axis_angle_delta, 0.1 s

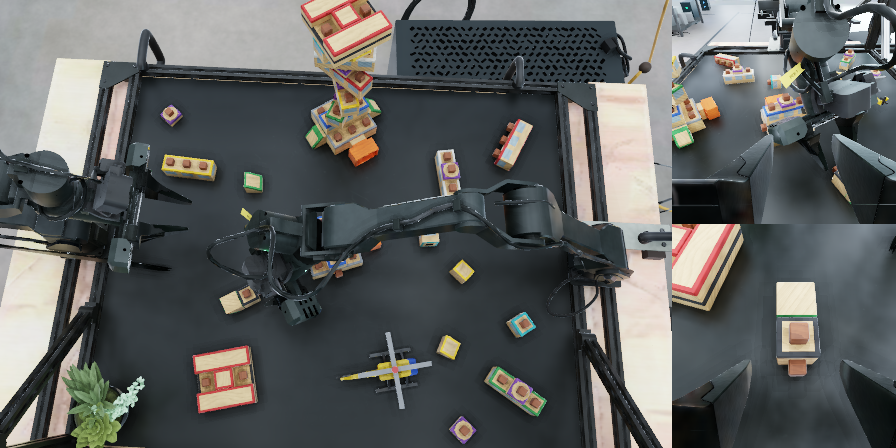R -76 125 45, -32 55 -77, 87 49 0, 58. L 0 235 201, -1 -94 -34, -100 1 0, 39. Camera -223 -13 959, 28 2 -96, 5 -100 0

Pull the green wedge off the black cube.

right position: -0.2 0.4 0.0; rotation: 0.97 0.03 -0.25 0.2; gripper: 5.8
left position: 0.0 0.0 0.0; rotation: 0.49 -0.40 0.78 0.1; gripper: 3.8
